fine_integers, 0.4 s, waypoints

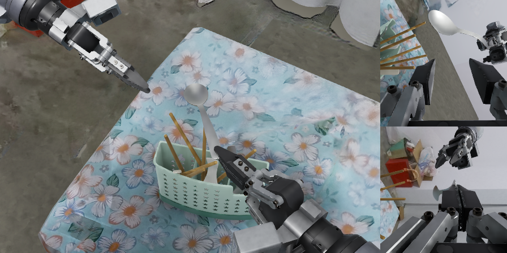R 430 -88 368, 30 95 -7, 8 5 100, 3. L 483 70 340, -1 -95 -31, -40 -28 87, 42. Camera 159 -217 868, 47 30 -83, 54 -84 0
43041,-8799,36780,3977,21516,20165,303,48349,6969,33970,18503,-3946,2742,4246

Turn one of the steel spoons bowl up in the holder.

40572,-8622,34743,1952,19368,21565,0,48457,6941,34142,18025,-2955,1786,3514
